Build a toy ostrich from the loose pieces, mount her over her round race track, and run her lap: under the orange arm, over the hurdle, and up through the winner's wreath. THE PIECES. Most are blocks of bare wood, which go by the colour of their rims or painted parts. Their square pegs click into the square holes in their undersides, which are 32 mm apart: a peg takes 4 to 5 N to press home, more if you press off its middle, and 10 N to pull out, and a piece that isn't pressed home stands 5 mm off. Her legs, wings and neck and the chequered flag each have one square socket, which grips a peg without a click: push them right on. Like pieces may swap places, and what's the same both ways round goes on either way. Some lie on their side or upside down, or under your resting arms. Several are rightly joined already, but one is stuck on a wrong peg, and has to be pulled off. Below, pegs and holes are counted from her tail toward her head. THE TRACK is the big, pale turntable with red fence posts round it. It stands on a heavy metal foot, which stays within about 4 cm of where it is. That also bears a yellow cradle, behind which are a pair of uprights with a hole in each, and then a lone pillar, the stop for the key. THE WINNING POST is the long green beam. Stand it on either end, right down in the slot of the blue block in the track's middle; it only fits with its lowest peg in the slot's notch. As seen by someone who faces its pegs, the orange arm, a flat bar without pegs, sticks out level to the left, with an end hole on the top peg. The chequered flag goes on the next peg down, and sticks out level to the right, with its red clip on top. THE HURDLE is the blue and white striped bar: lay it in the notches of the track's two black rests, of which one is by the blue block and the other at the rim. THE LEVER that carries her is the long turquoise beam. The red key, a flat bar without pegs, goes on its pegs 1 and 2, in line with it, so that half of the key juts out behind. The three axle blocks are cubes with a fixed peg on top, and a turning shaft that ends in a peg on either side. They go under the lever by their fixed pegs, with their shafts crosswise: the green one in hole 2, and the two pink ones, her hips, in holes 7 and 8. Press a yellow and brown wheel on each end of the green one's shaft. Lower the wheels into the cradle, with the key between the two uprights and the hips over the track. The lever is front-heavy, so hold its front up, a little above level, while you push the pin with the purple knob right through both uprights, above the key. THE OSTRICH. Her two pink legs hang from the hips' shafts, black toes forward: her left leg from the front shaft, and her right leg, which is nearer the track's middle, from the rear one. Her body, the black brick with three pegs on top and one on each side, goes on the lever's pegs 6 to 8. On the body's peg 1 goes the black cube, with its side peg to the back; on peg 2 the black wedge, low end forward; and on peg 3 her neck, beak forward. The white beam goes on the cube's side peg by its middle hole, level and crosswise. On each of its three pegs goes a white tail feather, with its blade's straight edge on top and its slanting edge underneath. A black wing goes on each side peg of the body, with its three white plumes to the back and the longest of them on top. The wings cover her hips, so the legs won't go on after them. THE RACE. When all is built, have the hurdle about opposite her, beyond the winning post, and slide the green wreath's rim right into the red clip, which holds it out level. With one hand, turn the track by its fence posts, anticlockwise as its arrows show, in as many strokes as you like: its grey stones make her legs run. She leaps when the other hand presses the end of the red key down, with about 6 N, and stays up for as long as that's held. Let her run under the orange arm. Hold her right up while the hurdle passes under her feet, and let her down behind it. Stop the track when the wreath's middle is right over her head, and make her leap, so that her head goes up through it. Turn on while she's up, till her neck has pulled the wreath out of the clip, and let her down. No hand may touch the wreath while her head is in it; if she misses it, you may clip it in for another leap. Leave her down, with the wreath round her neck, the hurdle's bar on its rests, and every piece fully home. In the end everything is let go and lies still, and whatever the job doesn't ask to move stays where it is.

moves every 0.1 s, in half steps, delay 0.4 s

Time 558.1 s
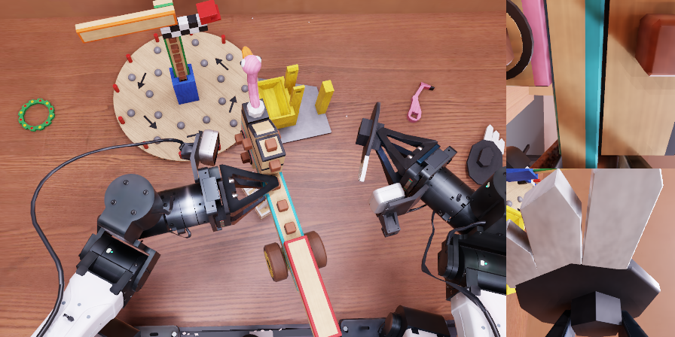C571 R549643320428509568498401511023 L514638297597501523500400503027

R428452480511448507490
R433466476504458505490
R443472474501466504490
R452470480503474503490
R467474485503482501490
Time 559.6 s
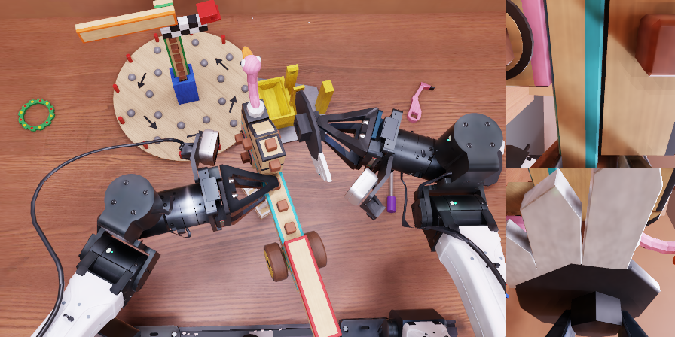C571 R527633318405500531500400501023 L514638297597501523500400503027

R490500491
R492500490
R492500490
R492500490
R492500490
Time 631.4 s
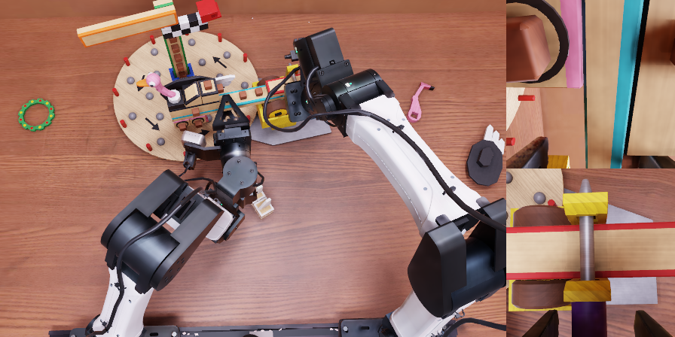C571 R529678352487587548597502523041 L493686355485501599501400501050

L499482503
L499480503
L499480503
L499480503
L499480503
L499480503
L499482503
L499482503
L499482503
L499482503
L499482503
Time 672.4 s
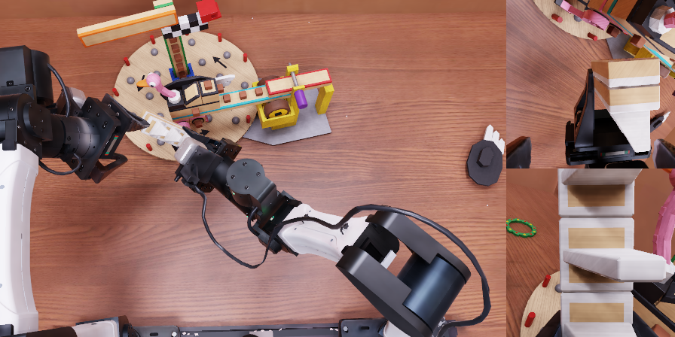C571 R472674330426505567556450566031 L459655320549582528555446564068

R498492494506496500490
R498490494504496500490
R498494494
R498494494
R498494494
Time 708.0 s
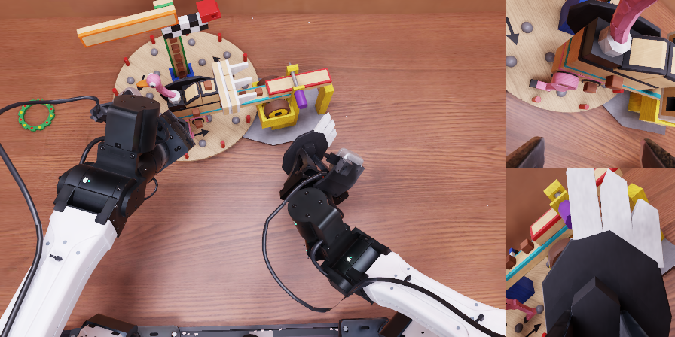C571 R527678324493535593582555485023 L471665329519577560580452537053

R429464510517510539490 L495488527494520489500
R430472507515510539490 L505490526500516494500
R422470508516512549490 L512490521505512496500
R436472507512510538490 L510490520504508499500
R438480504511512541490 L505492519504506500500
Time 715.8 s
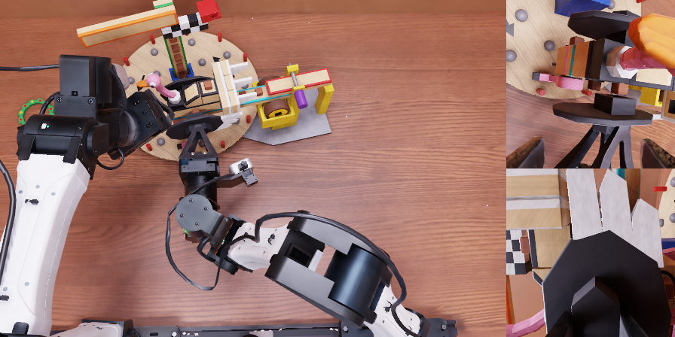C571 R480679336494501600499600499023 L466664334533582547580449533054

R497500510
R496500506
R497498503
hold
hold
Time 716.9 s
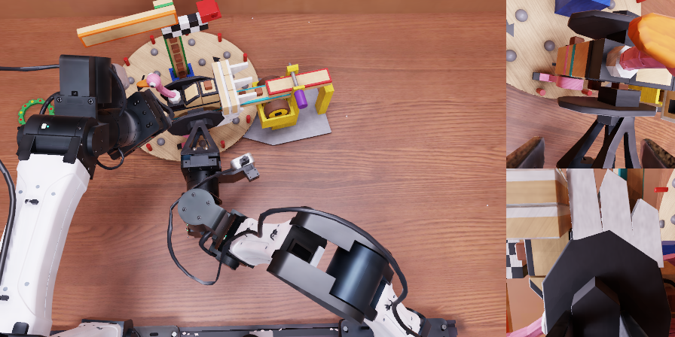C571 R480679338493501600499600499023 L466664334533582547580449533054

R500488522
R500488522
R500488522
R499490515
R497492510
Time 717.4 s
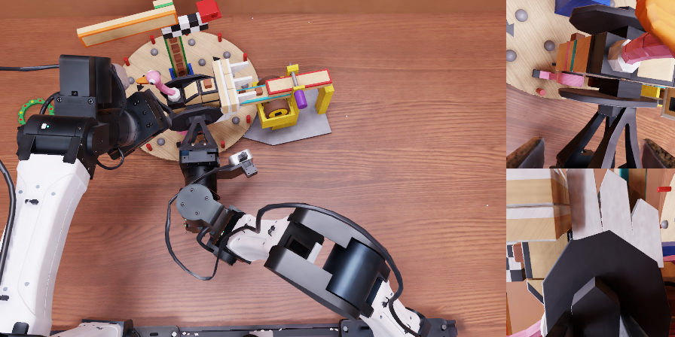C571 R479679340493501600498600499023 L466664334533582547580449533054

R497494508
R499496503
R499500498502498499490
R499500496
hold
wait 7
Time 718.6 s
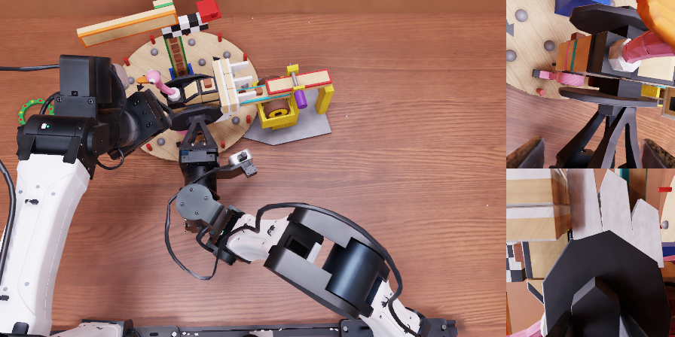C571 R479679340493500600498600500023 L466664334533582547580449533054

hold
R500500496500500500525
R502500493500500500525
R502500493500500500520
R505504496
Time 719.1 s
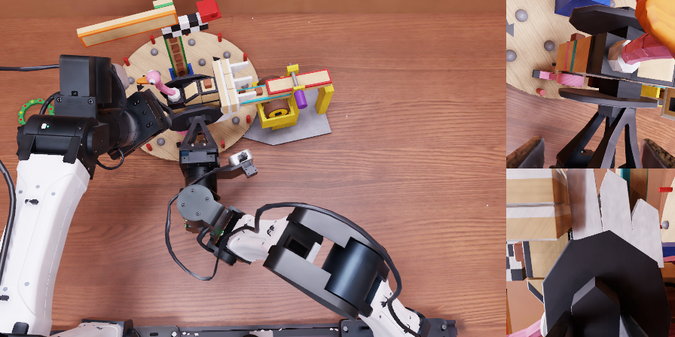C571 R479679340493500600499600500025 L466664334533582547580449533054

R507504497
R507504497
R507504497
R507504497
R507504497
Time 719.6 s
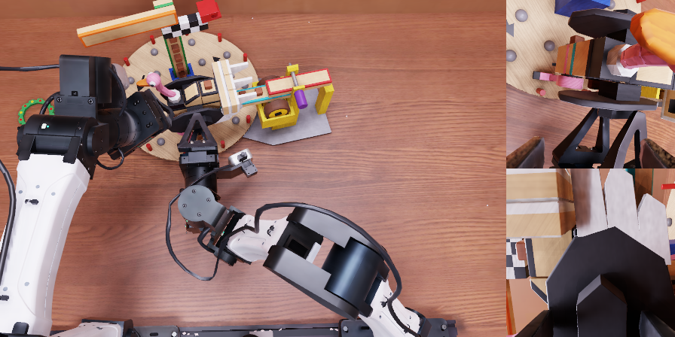C571 R479678340492499600498600501047 L466664334533582547580449533054

R506502498
R506502498
R506502498
R506502498
R506502498
R506502498
R504502499
R504500499
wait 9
R501496474 L500474500501504504489
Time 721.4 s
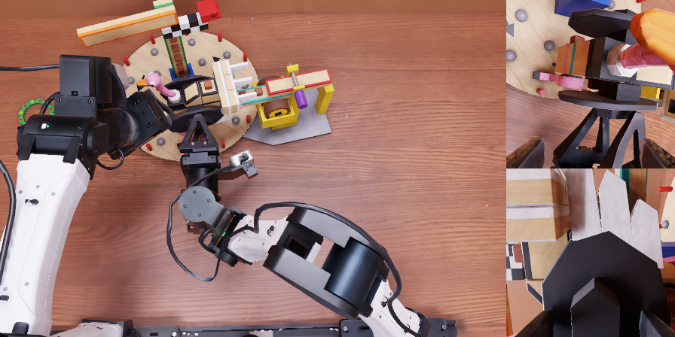C571 R480679339493500600499600500047 L466664334533582547580449533054

R502496450 L500450500501508508489
R504476447502498493500 L501422502505514513494
R506448459506496487500 L502410506508516516500
R509432473507496480500 L504410505509518518500
R507450485506498483500 L504442505508514514500
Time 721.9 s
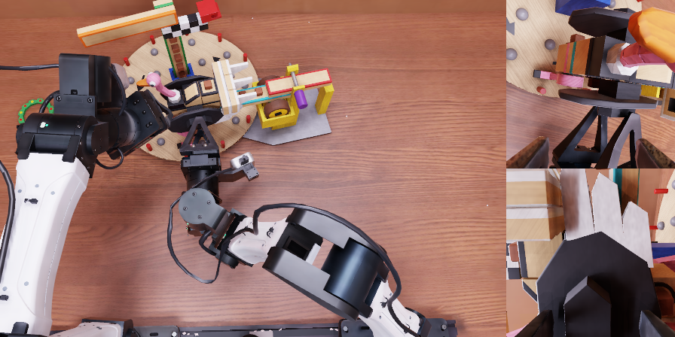C571 R480682336492502600502600499047 L466661333533583545580450533043

R503448492507496472500 L486434508508514521500
R503442497507492461500 L468418506504514526500
R504432500509490460500 L448450515504510526500
R501428502511490466500 L433500521505502524500
R497442503509488467500 L419548513495496521500
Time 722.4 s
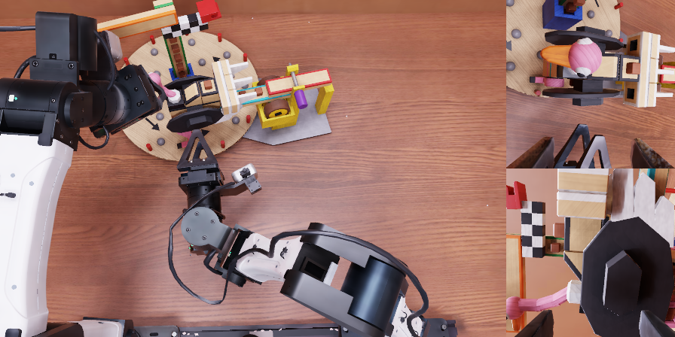C571 R481674329489500599512599501047 L466645333531584544586456524043

R496462506507490472500 L436554507491496516500
R498454507509490473500 L440562505489496515500
R499448509509490473500 L439566508490494512500
R501438508510490470500 L431574509488492513500
R499446509509492479500 L446562503489494511500
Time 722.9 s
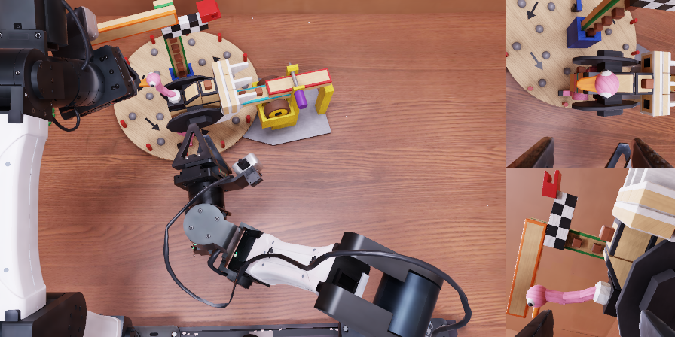C571 R482663328485500599536593506047 L454641337520587546592467522043

R499448509511490479500 L448562503489496511500
R499450509510490475500 L442564505489494511500
R501442508513490472500 L429574505487492511500
R498448507512490481500 L447564501486494509500
R500454506511490479500 L446564499486496509500
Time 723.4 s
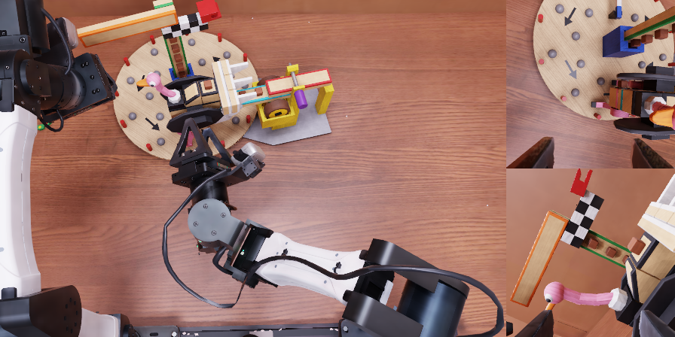C571 R482657328482500598550586510047 L444649340514588545592472527043

R501462504510490475500 L443564502488496509500
R505458502513490472500 L431574505486494509500
R503464503511492479500 L448564498486496508500
R506472504510492477500 L450564498486498508500
R508478503511490472500 L444562500488498509500
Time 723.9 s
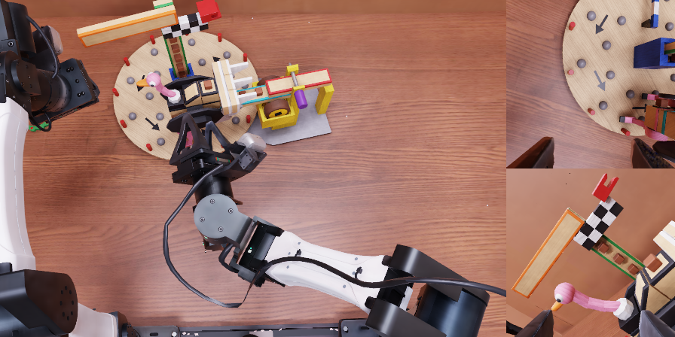C571 R483652328477499597564575515047 L432659343508590543592477532043

R511474502512490470500 L432572502486496509500
R509476501510492477500 L448564494486496508500
R508478499510492477500 L448562498488498507500
R510482498511490472500 L441558503490498508500
R513482500514490469500 L428562508488496509500
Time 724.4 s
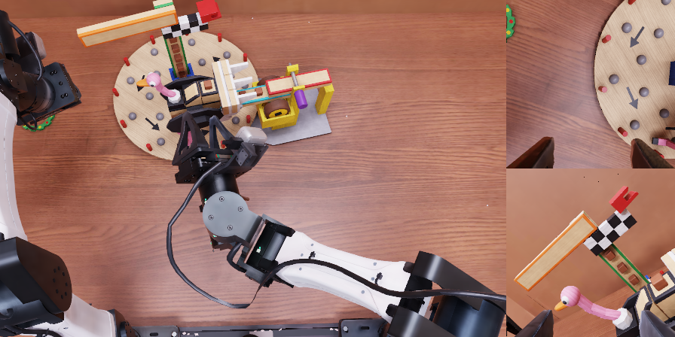C571 R485646327473498596575562523047 L419669346502592539591483537043

R515478499516490468500 L426568507486496509500
R514482497515490467500 L426560513488498509500
R513484495515490467500 L423550516493500509500
R510486498512492476500 L443530513497500510500
R510490498514492475500 L444534510495500508500
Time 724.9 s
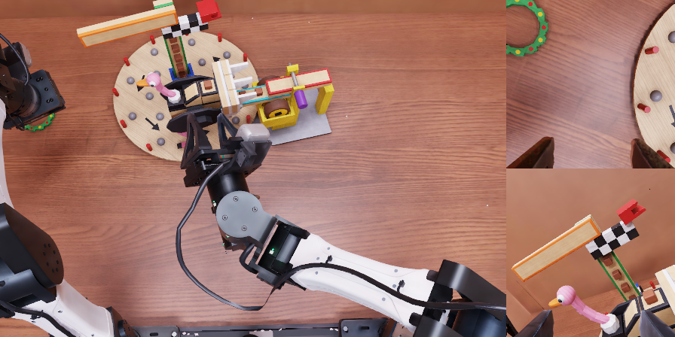C571 R487645326469497595583548528047 L409681347499594533591487540043

R512492498514492474500 L441538514493500509500
R516490496517490472500 L429550516493500509500
R512484498514492480500 L443542507492500507500
R512484498514492480500 L443540507492500507500
R511486496515492477500 L438540513492502507500
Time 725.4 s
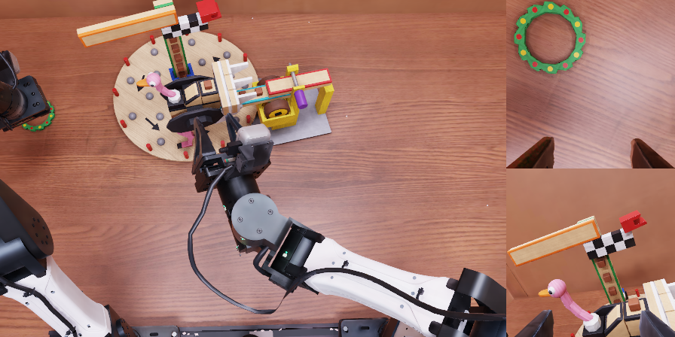C571 R491644324465497594590527534047 L396691351495595530591492542043

R516488496517492472500 L430550513492500507500
R510488498513492478500 L447546501489500506500
R513488495516492475500 L453552501489500504500
R516490492520490469500 L454552509491502505500
R515492494517492472500 L460546507493502505500
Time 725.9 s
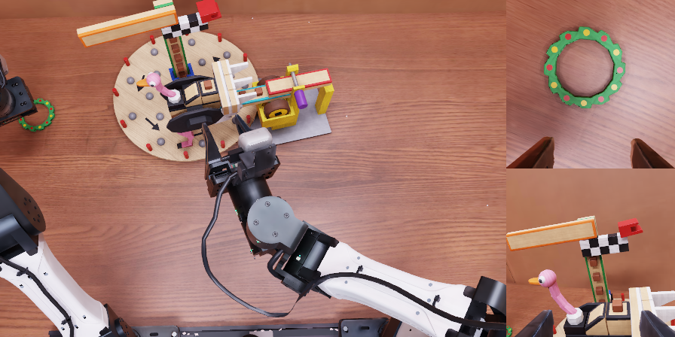C571 R493644323462496592592512538047 L385699355492596527591496542043

R517488494522492468500 L472550500493502503500
R520488490525490463500 L480546503
R524490489529490457500 L485528506
R523486487531490456500 L490516502
R520488486532490454500 L491506499
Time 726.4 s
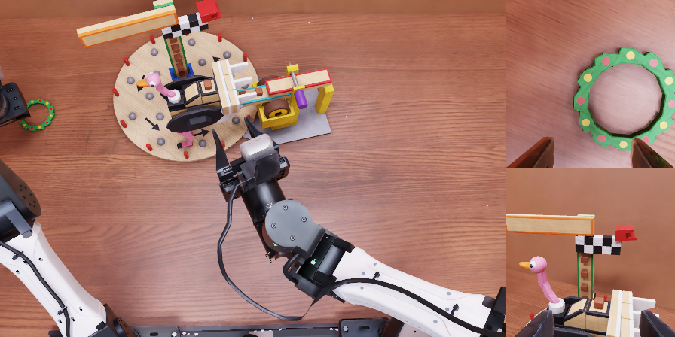C571 R497644321458495591591492541047 L378710356491597522591499542043

R522490485532490454500 L491502499
R523490487531492452500 L491504499
R523492487531492452500 L491504499
R520494486533492451500 L491504499
R518496487534492453500 L491504499
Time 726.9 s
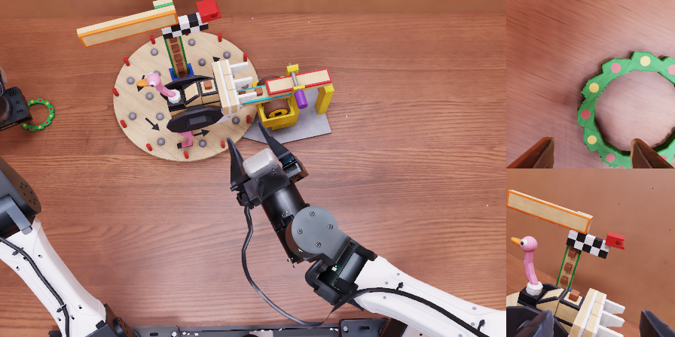C571 R503643319453493588583461541047 L378713356491597522591499541043

R517500487533492451500 L491504499
R515502488533492451500 L491504499
R511506489536492452500 L491504499
R509510490536492452500 L491504499
R505514492536492452500 L491504499
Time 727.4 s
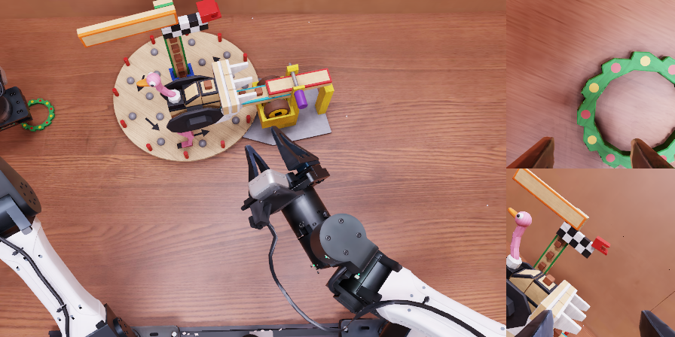C571 R509643316449491586565431532047 L378713356491597522591499541043

R503510492537492456500 L491504499
R499520496536492454500 L493504498
R494536500531492452500 L495506498
R491534504523492464500 L495506498
R492530501523492466500 L495504498
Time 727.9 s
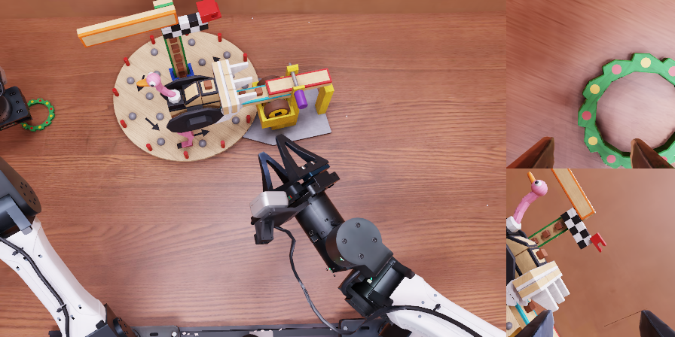C571 R512646314444491583541410517047 L377712357491597522591499541043

R496526500527492464500 L495504498
R497530499532494460500 L495504498
R496530500533494458500 L495504498
R496524500524494467500 L495504498
R496518500524494472500 L495502498
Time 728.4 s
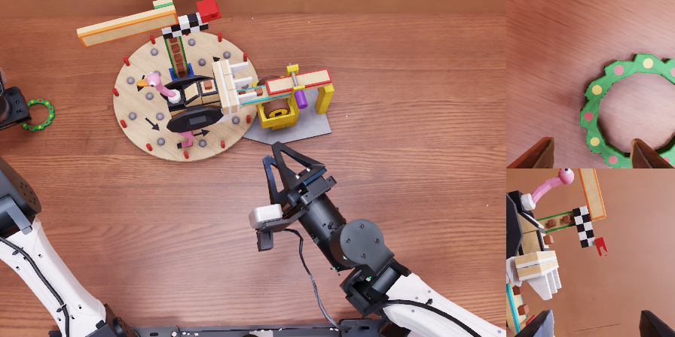C571 R512651314440491580518402502047 L377713357490597522591500541043

R497516499522494474500 L497502499
R498522501522494473500
R498516501516494479500
R497504497519494482500
R496494491524494485500
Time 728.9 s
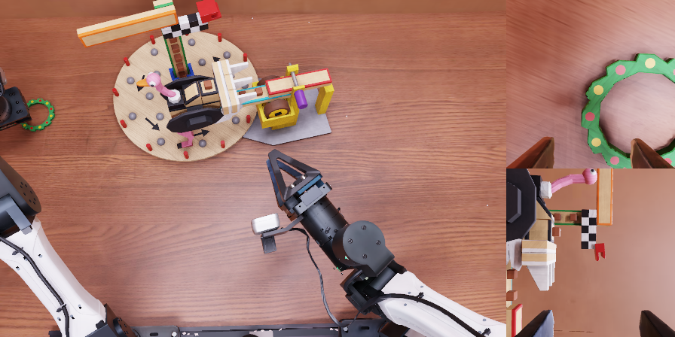C571 R512656314437490577497401486047 L377713356490597522591500541043

R497496493519494488500
R497502497511496489500
R498502501504496494500
hold
hold
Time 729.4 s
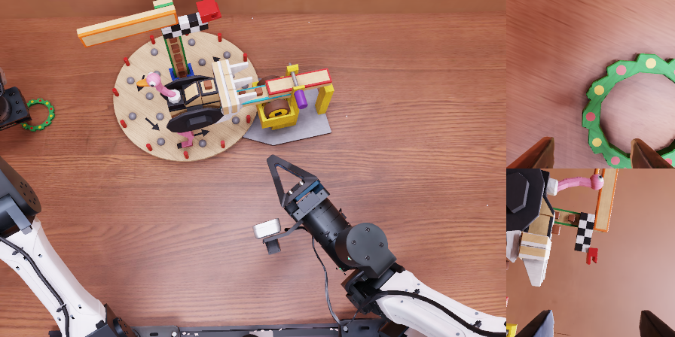C571 R512656312435488575487405473047 L377713356490597522591500541043

hold
L497504508
L494508513501500504500
L496510512
L498508507
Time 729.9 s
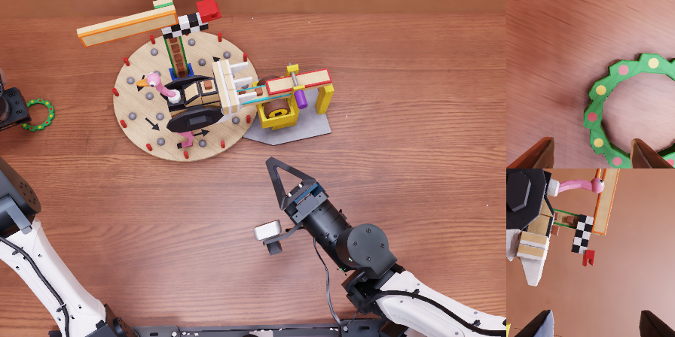C571 R512656312434488574485405471047 L377713356490597521591500541043

L501508508
L503510507
L503514507
L504512505
L506506504
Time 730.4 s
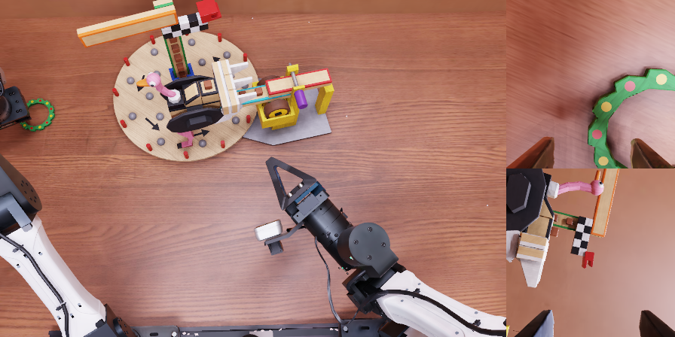C571 R512656312433488573485405471047 L375715358488597522591502542043

L506500504
L506498504
L505498502
L505498502
L505500502
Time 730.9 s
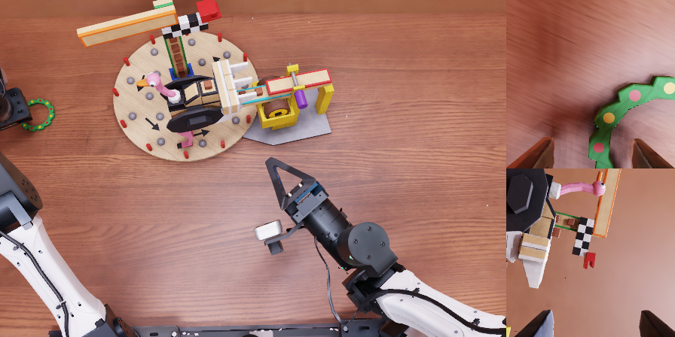C571 R512657312433488573485405471047 L374717359488597522591502542043

L506500504
L505500502
L505500502
L505500502
L506500504
L506500504
L505498502
L504500500
L504500500
L504504500500500500495
L504510500500500500495
L506514498498500501492
L508516493497500499492
L509516490495500498492
L512518487494500496492
L512518487494500496492
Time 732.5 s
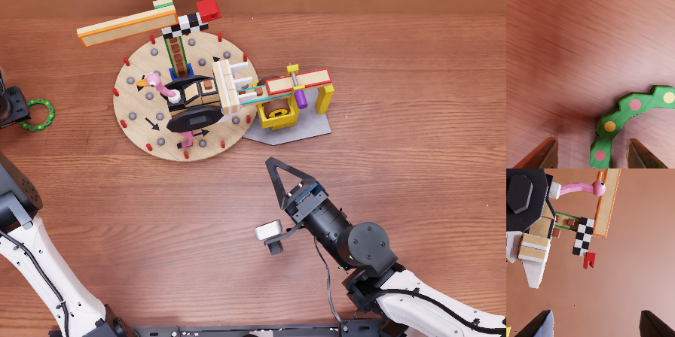C571 R512657312433488573485405471047 L373716360486596524591502542034

L514518486494502496492
L515518488494502496492
L514518486494502496492
L514518486494500496493
L514518486494500496494
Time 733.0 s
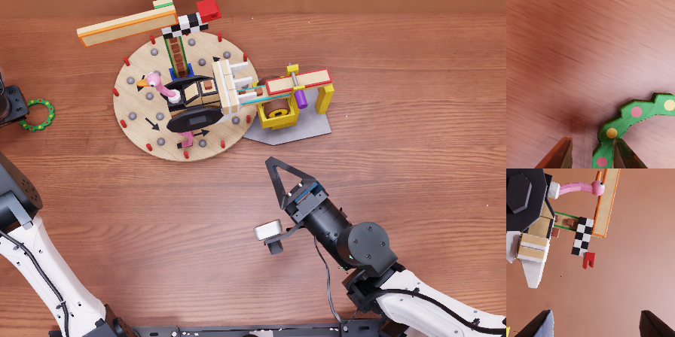C571 R512656312433488573485405471047 L373716361486596525591503542021

L514518486494500496495
L514518486494500496495
L514518486494500496500
L512516487494500496500
L510516488494500496500
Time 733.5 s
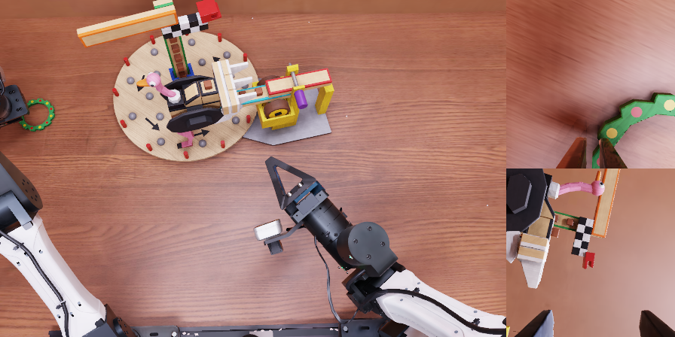C571 R512656312433488573485405471047 L373716361486596525591503542005

L510514488494500496500
L510514488494500496500
L510514488494500496500
L510514488494500496500
L510514488494500496500
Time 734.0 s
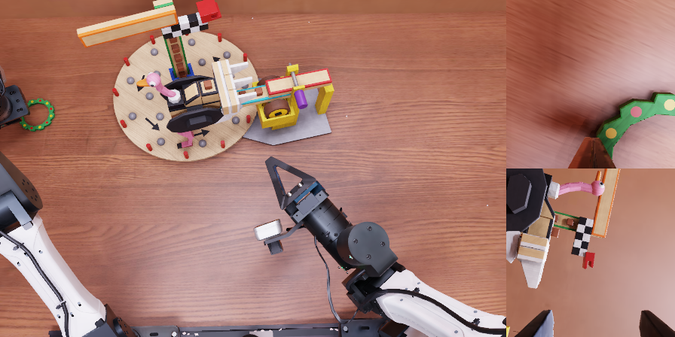C571 R512656312433488573485405471047 L373717360486596525591502542000

L510514488494500496500
L509514490
L507514491
L507512491
L507512491
L507512491
L507514491
L508512493
L507512491
L508512493
L508512493
L507512491495500498540
L507512491495500498540
L513514495498502494523
L522514502499504492500
L522514502499504492500
L523514504499504492500
L523514504499504492500
L523514504499504492500
L522514502499504492500
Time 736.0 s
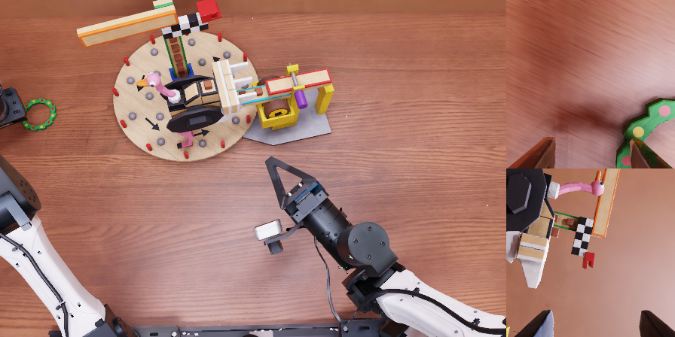C571 R512656312433488573485405471047 L371716359483596523590506543042

L523514504499504492500
L523514504499504492500
L522514502499504492500
L523514504499504492500
L522514502499504492500
L522514502499504492500
L523514504499504492500
L523514504499504492500
L522514502499504492500
L522514502499504492500
L523514504499504492500
L523514504499504492500
L524484502502502493500
L525454499503502497500
L525442499
L522428502508486499500
L517414506514470503500
L514406508517458506500
L507398512521452509500
L499398513522446513500
L494404513520444514500
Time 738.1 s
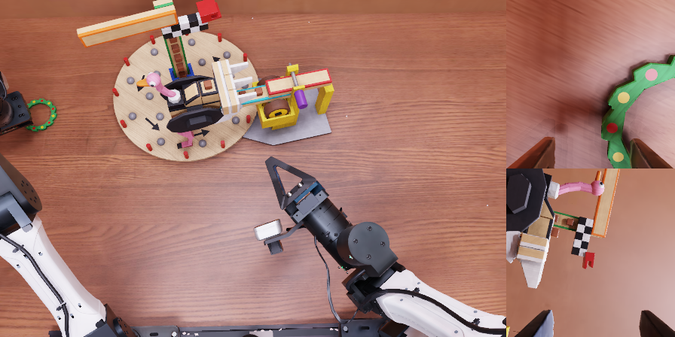C571 R512656312433488573485405471047 L377717354489598516588503547042

L490420514520446514500
L487436516520448514500
L481450518518462514500
L476456522518476514500
L476456526518486513500
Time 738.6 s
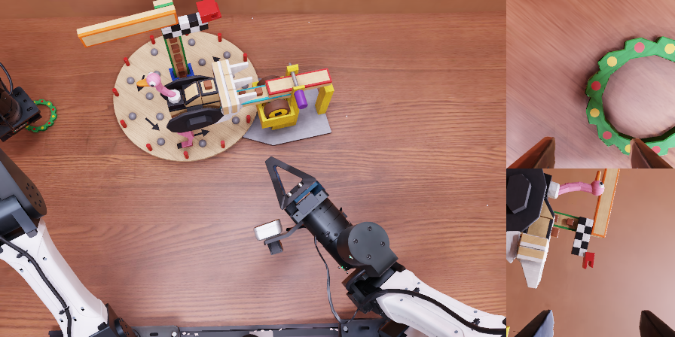C571 R512656312433488573485405471047 L382711352484598513571502570042

L478458526515492511500
L478462526513494512500
L476466526513496512500
L476472526512496510500
L477480524511498511500
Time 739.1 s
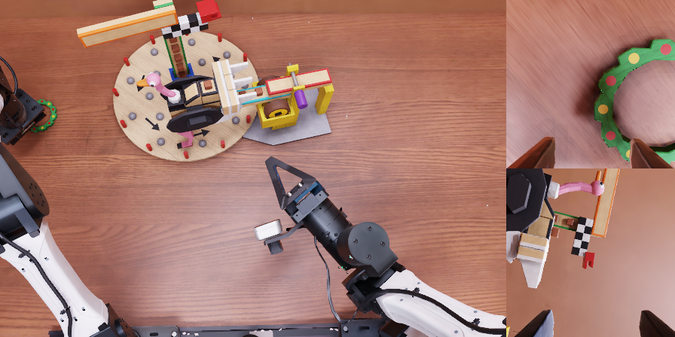C571 R512656312433488573485405471047 L382714351481598511560503580042

L479478523510498509500
L480480520508498510500
L481478518508498510500
L479476519508496510500
L480476520510496509500
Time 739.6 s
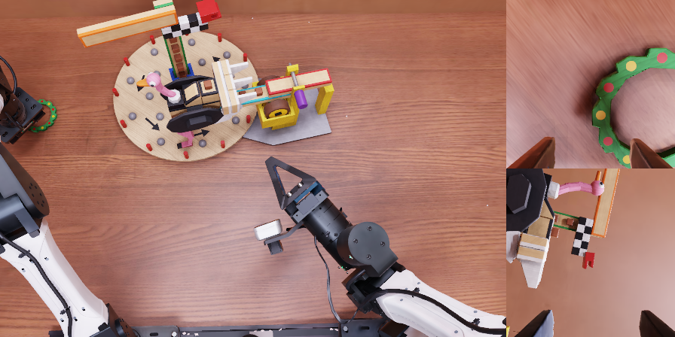C571 R512656312433488573485405471047 L381713352480597512560502580042

L480476520510498509500
L480476520510498509500
L482476520508498510500
L482474520508498510500
L482474520510498509500
L480474520510498509500
L482474520510498509500
L480474520510498509500
L482474520510498509500
L479468523510498509500
L476464526510498509500
L478468526510498509500
L479470525510498509500
L478466527512498510500
L478464527512498510500
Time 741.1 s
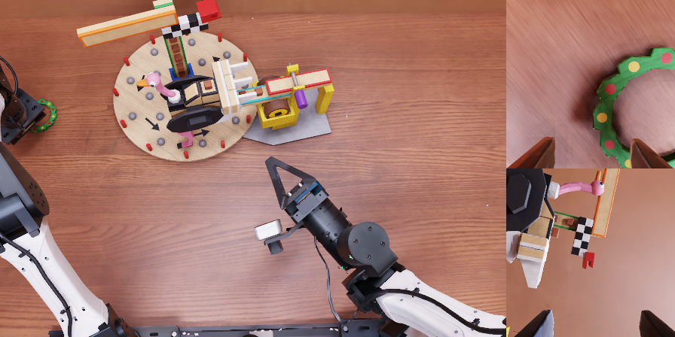C571 R512656312433488573485405471047 L382715351481598511559503580042

L478464526512498510500
L478464526512498510500
L478464526512498510500
L478464526512498510500
L478464526512498510500
L481466522510498509500
L484466519510498509500
L487472516509498507500
L490474512506498504500
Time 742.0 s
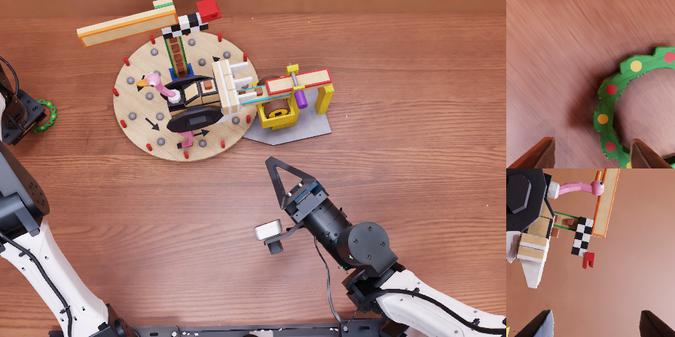C571 R512656312433488573485405471047 L381715352480597512559503580042

L493476509506498504500
L491476510506498504500
L493478509506500504500
L493478509505500502500
L493478509
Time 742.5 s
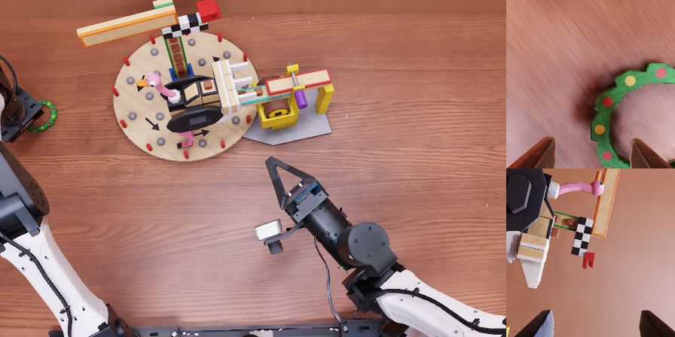C571 R512656312433488573485405471047 L380714353478597513559502581042

L493478509506498504500
L493478509506498504500
L493478509
L493478509
L493478509
L495486510504498500500
L498494511502496499500
L500500513
L504508509499496496500
L504520505
L502524506
L502524506
L501520508
L501514508
L501510508
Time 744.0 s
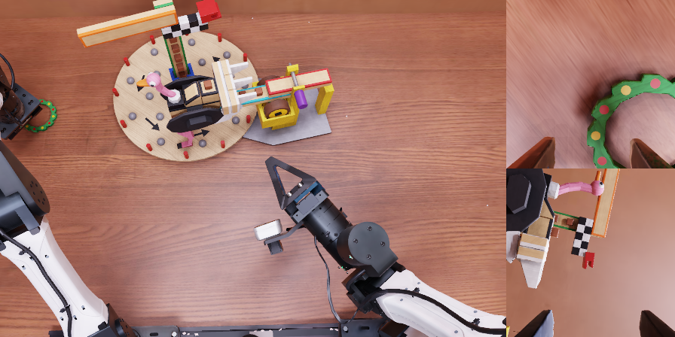C571 R512656312433488573485405471047 L379714354478597513557502582042

L499506509
L501506508
L501506508
L501506508
L501506508
